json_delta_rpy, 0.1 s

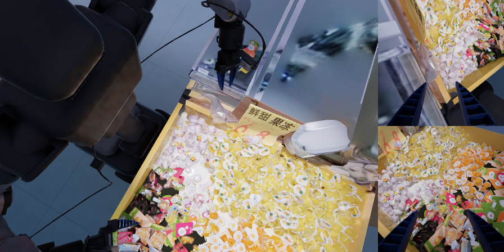R 296 -346 364, 62 45 -65, 58 -81 -1, 86. L 324 314 363, 28 -52 -81, -37 -84 40, 51. Camera 369 -104 1081, -13 25 -96, 89 46 0

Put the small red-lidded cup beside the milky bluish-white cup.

{"left": {"position": {"x": 4.4, "y": -24.4, "z": -7.1}, "rotation": {"roll": -0.8, "pitch": -0.1, "yaw": -1.7}, "grip": 0.46}}
